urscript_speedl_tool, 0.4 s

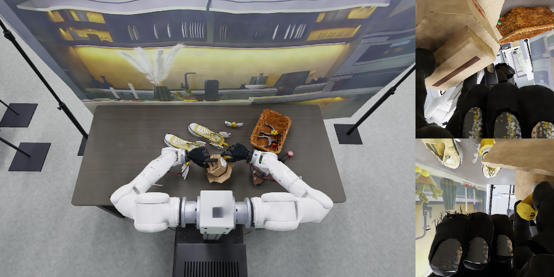R 111 1187 502, -72 63 -29, 63 41 -66, 15, tips 11 -145 198, 8 -163 191, 2 -128 109, 15 -127 98, 24 -125 89. L 41 1193 483, 62 72 -30, 77 -50 41, 40, tips -21 133 195, -12 179 190, -18 123 105, -6 123 92, 0 126 80. Camera 1347, 1 88 47, 100 -2 0

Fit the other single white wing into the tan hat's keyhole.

speedl(in_tool([0.001, 0.002, -0.001, 0.00, 0.00, -0.01]), a=5) # right
rq_move(137) # right
set_thumb([-0.038, 0.032, 0.016]) # right
set_index([-0.016, -0.027, 0.013]) # right
set_middle([0.000, 0.000, 0.000]) # right
set_ring([0.000, 0.000, 0.000]) # right
set_little([0.000, 0.000, 0.000]) # right
speedl(in_tool([-0.001, 0.000, 0.001, 0.00, 0.00, 0.00]), a=5) # left
rq_move(255) # left
set_thumb([0.000, 0.000, 0.000]) # left
set_index([0.000, 0.000, 0.000]) # left
set_middle([0.000, 0.000, 0.000]) # left
set_ring([0.000, 0.000, 0.000]) # left
set_little([0.000, 0.000, 0.000]) # left
